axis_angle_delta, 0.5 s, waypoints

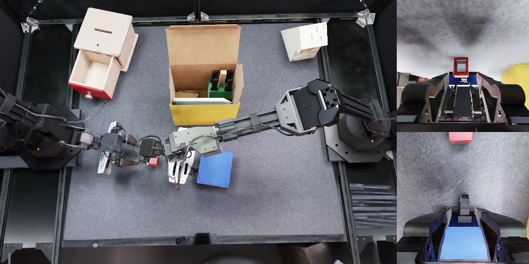R -95 47 52, -1 -6 -100, 98 -18 0, 35. L -68 191 45, -16 -80 -58, 98 -19 0, 43. Camera -285 9 1010, 29 0 -96, -2 -100 -1

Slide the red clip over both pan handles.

right position: -0.2 -0.3 5.8; rotation: 0.83 0.55 -0.06 22.2; gripper: 3.6
left position: 0.0 0.0 0.0; rotation: 0.47 0.19 -0.86 0.1; gripper: 4.3
